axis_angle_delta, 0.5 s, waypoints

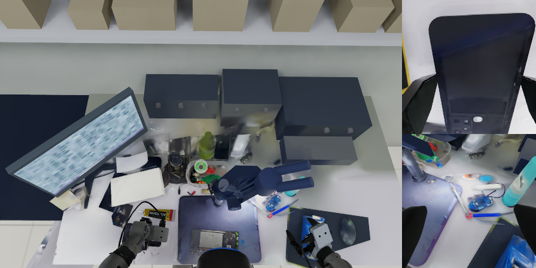R 164 -266 230, 75 37 -54, 42 -91 -4, 82. L 153 252 27, 0 -1 -100, -99 10 0, 76. Camera 59 59 1129, 43 -1 -90, 0 -100 1

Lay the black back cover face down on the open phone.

right position: -1.0 10.0 -2.0; rotation: 0.47 -0.29 0.83 34.1
left position: 0.0 -7.0 6.0; rotation: -0.99 0.11 0.08 29.9; gripper: 6.0
